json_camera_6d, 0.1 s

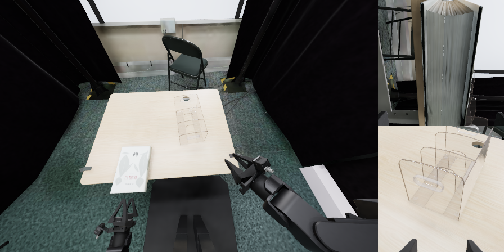R 148 116 393, -52 -47 71, 83 -48 28, 35. L -274 337 500, -5 -86 50, 1 -50 -86, 74. Base. Camera 621, 1 -48 -88
{"right": {"position": [0.148, 0.116, 0.393], "rotation": [-0.211, -0.738, -0.641, 0.829, -0.483, 0.283], "gripper": 0.035}, "left": {"position": [-0.274, 0.337, 0.500], "rotation": [-0.999, 0.043, -0.032, 0.007, -0.502, -0.865], "gripper": 0.074}, "base": [0.000, 0.000, 0.000]}

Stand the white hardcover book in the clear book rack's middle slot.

{"right": {"position": [0.148, 0.116, 0.393], "rotation": [-0.210, -0.740, -0.639, 0.828, -0.482, 0.286], "gripper": 0.035}, "left": {"position": [-0.274, 0.315, 0.512], "rotation": [-0.999, 0.033, -0.033, 0.012, -0.499, -0.867], "gripper": 0.074}, "base": [0.000, 0.000, -0.001]}
